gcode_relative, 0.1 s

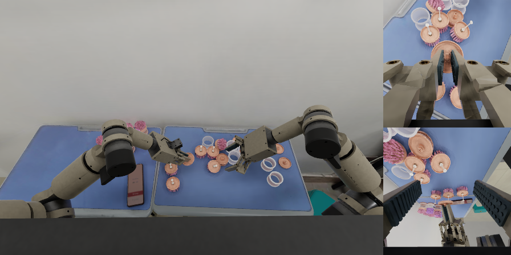R 376 -130 133, 7 55 -84, -99 11 -1, 71. L 395 19 114, 20 -51 -83, -90 -43 5, 10. Base. Head 0 53. Camera 78 0 721, 60 -1 -80, -1 -100 0

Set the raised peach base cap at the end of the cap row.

T1 G91 G1 X-0.5 Y5.4 Z1.1 A-0.2 B0.1 C0.6 S71.7
T2 G91 G1 X-2.3 Y-6.0 Z0.7 A-0.3 B-0.6 C-2.5 S0.0
